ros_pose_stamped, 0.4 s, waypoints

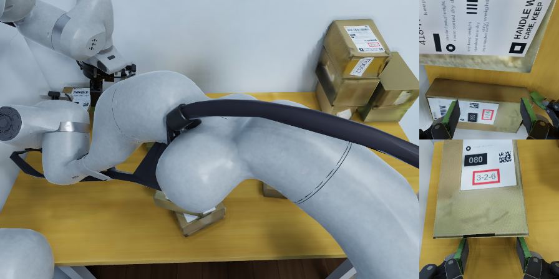R 508 397 22, 60 7 -80, -1 -100 -9, 70. L 604 322 79, -2 24 -97, -99 -16 -2, 86. Camera -104 -6 716, 65 -3 -76, -3 -100 1
right_pose: {position: {x: 0.5077, y: 0.3969, z: 0.0220}, orientation: {x: -0.948, y: 0.018, z: -0.316, w: 0.041}}
right_gripper: {position: 0.0703}
left_pose: {position: {x: 0.6037, y: 0.3216, z: 0.0787}, orientation: {x: -0.758, y: 0.641, z: 0.087, w: 0.085}}
left_gripper: {position: 0.0862}

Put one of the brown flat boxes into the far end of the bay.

right_pose: {position: {x: 0.5257, y: 0.4091, z: 0.0212}, orientation: {x: -0.931, y: 0.019, z: -0.360, w: 0.059}}
right_gripper: {position: 0.0696}
left_pose: {position: {x: 0.6207, y: 0.3233, z: 0.0672}, orientation: {x: -0.709, y: 0.694, z: 0.094, w: 0.088}}
left_gripper: {position: 0.0864}
